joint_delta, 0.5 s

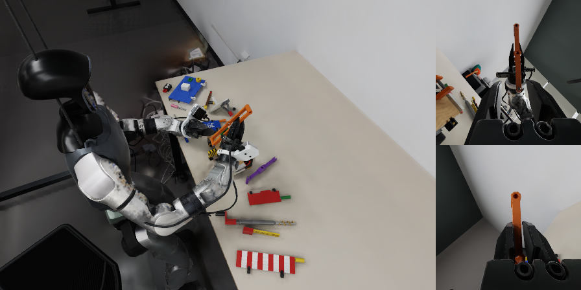R joints -31 -28 8 13 92 22 29, 392 -73 247, 63 65 42, 67 -18 -72, 10. L joints -22 12 -5 23 -68 31 -57, 331 9 160, 41 -76 50, -67 11 73, 30. Camera 117 -545 792, 26 58 -77, 92 -40 0

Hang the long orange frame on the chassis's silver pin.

R500500500500500500500490 L473460484513502494498499
